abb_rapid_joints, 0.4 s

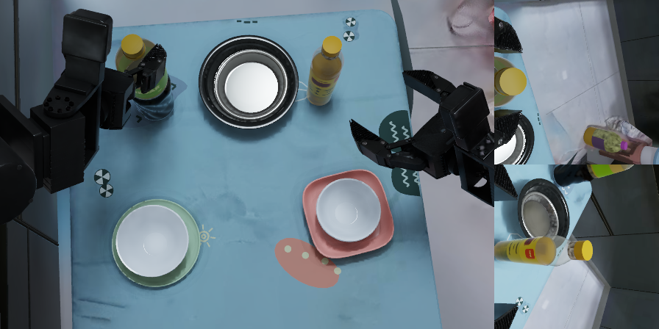R joints -12 -55 36 -104 -46 13 6, 508 -184 162, 69 55 -47, 62 -79 0, 73. L joints -59 53 -70 -106 88 30 35, 578 140 241, 72 -26 -64, -34 -94 0, 30. Camera 163 23 1158, 25 -2 -97, -9 -100 0
T_ROB_R: MoveAbsJ [-11.6,-55.2,35.8,-103.6,-46.4,13.2,5.9], vmax, fine, tool0;
T_ROB_R: g_MoveTo 73.1;
T_ROB_L: MoveAbsJ [-58.7,53.0,-70.4,-106.5,88.4,29.6,35.4], vmax, fine, tool0;
T_ROB_L: g_MoveTo 30.0;

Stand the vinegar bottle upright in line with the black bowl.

T_ROB_R: g_MoveTo 73.7;
T_ROB_L: MoveAbsJ [-58.2,52.8,-70.7,-106.3,88.0,29.3,35.3], vmax, fine, tool0;
T_ROB_L: g_MoveTo 0.0;
